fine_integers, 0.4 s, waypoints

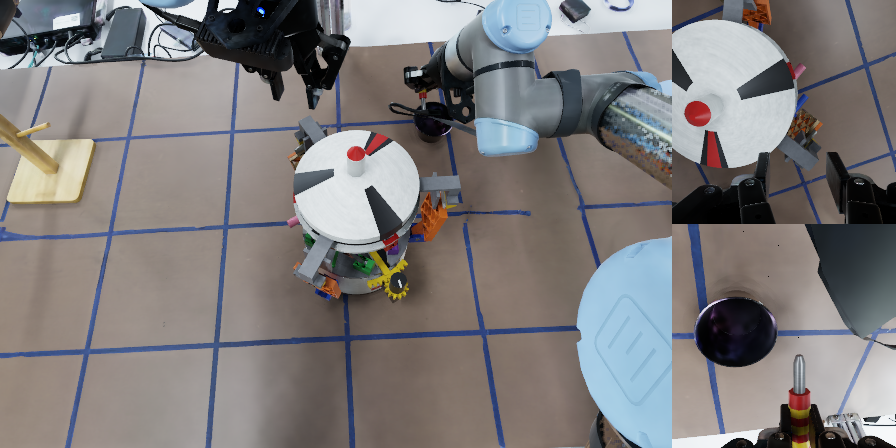R 752 -169 158, 48 20 -85, -12 98 17, 14. L 542 45 390, -1 0 -100, 34 94 0, 43. Camera 171 -8 803, 42 2 -91, -4 -100 -4
75231,-16908,15812,-994,26108,2611,1445,54190,4532,39043,-5428,-30874,22,4324

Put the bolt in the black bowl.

77085,-20711,10233,-3949,23572,1575,21,48649,-2475,39317,-8140,-30298,5,4293
